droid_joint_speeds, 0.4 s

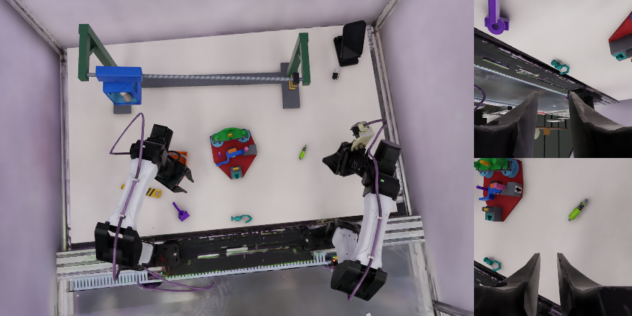R joints -25 60 50 -50 -44 -12, 240 -289 184, 62 49 -61, 18 -85 -49, 20. L joints -18 92 74 -77 16 -67, 209 153 145, -19 -23 -96, 76 -65 1, 31. Camera 40 21 1391, 19 -3 -98, -10 -99 1

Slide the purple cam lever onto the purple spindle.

[0.00, 0.00, 0.00, 0.00, 0.00, 0.00, 0.77, 0.18, -0.03, -0.31, 0.12, -0.04, 0.45, 0.63]
